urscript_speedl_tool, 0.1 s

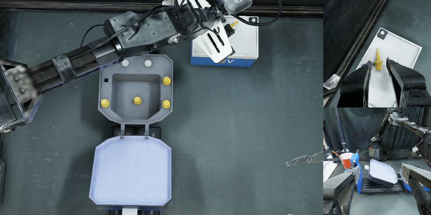R 188 575 -13, -100 -4 3, 3 -1 100, 69. L 133 779 325, 59 74 33, 48 1 -88, 23. Camera 883, -1 98 19, 100 1 0

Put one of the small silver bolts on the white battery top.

speedl(in_tool([0.000, 0.000, 0.000, 0.00, 0.00, 0.00]), a=5) # right
rq_move(3) # right
speedl(in_tool([-0.117, -0.014, -0.170, -0.16, -0.63, 1.87]), a=5) # left
rq_move(168) # left
